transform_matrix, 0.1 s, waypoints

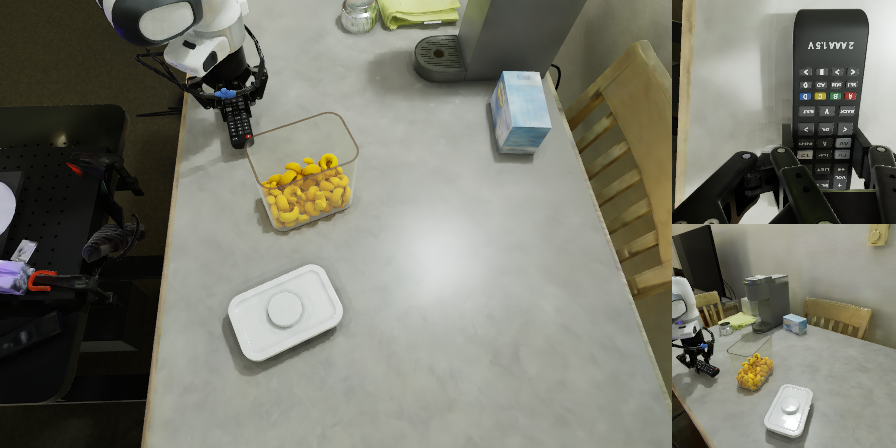R 430 193 32, -2 0 -100, 98 18 -2, 43. Camera 578 -391 691, 3 45 -89, 100 -7 0
matrix: -0.184 0.983 -0.019 0.430 0.983 0.184 0.002 0.193 0.005 -0.018 -1.000 0.032; gripper: 0.043

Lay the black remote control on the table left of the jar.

matrix: -0.175 0.985 -0.003 0.433 0.985 0.175 -0.004 0.197 -0.003 -0.003 -1.000 0.021; gripper: 0.003
